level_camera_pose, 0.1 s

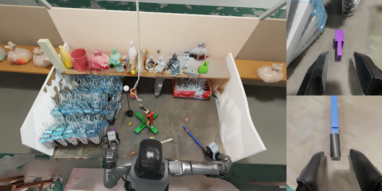R 448 1093 274, -39 71 58, 82 -2 57, 36. L -218 1095 389, -18 49 85, 98 -2 21, 37. Camera 1120, 0 83 56, 100 -1 0
R612773319461571558582498557036 L446774347482549585598498521037

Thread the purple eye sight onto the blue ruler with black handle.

R613776318464574556583498555032 L445776350483550585598499520033
